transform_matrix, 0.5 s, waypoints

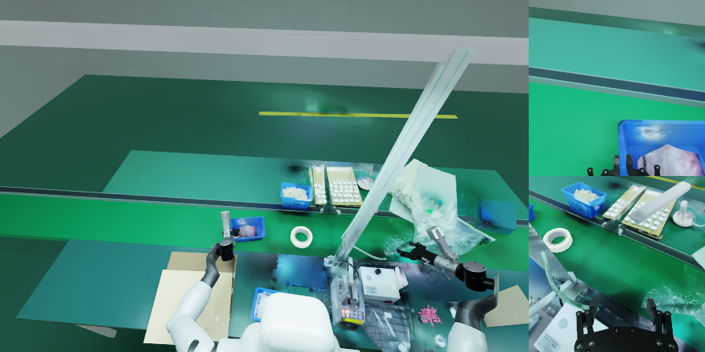R 459 -532 279, 68 40 -61, 50 -86 -1, 71. L 612 288 65, 79 10 -61, 18 -98 8, 10. Camera -56 70 1248, 68 4 -73, 7 -100 1
right matrix: 0.530 0.503 0.682 0.459 0.301 -0.864 0.403 -0.532 0.792 -0.009 -0.610 0.279; gripper: 0.071
left matrix: 0.590 0.179 0.787 0.612 0.169 -0.981 0.097 0.288 0.789 0.076 -0.609 0.065; gripper: 0.010

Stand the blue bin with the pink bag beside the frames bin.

left matrix: 0.597 0.141 0.789 0.584 0.144 -0.987 0.067 0.262 0.789 0.073 -0.610 0.135; gripper: 0.000
